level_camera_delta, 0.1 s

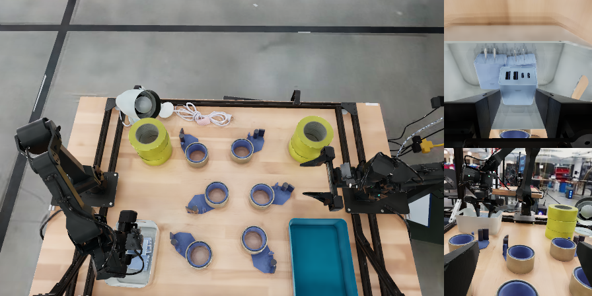R 242 829 283, -100 0 -2, -2 -6 100, 80. L -265 972 112, 34 94 -2, 7 0 100, 45. Camera 1040, 0 91 42, 100 0 0

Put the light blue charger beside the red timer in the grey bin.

R500500500500500500500 L500500500500500500459
